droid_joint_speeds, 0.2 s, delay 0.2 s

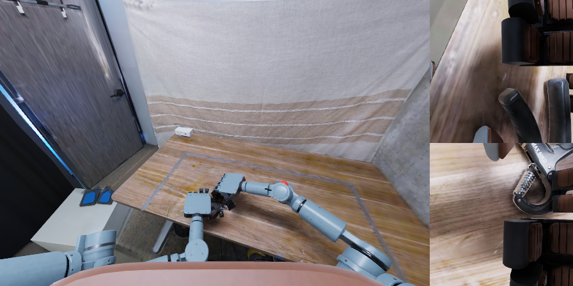R joints 137 -98 45 41 -106 28 -62, 459 -53 45, -18 -29 -94, -81 -51 31, 60, tips -74 -67 113, -86 -137 118, -64 -151 116, -14 -82 61, 5 -92 52. L joints -117 -110 -16 53 67 -73 88, 444 49 18, -1 -1 -100, 91 41 -1, 90, tips -76 64 114, -95 166 113, -70 178 111, -12 83 62, 8 92 54. Torso joints 247. Base. Camera 55 1 686, 81 0 -58, 0 -100 0

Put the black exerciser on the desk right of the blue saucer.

[0.13, 0.06, -0.08, 0.14, -0.13, 0.14, 0.33, 0.46, -0.003, 0.019, 0.013, -0.026, -0.051, 0.001, -0.026, -0.053, -0.003, 0.000, 0.000, 0.000, 0.000, 0.000, 0.000, -0.04, 0.08, 0.00, 0.29, -0.12, -0.07, 0.23, 0.37, 0.000, 0.000, 0.000, 0.000, 0.000, 0.000, 0.000, 0.000, 0.000, 0.000, 0.000, 0.000, 0.000, 0.000, 0.000, 0.000, 0.000, 0.000, 0.00]
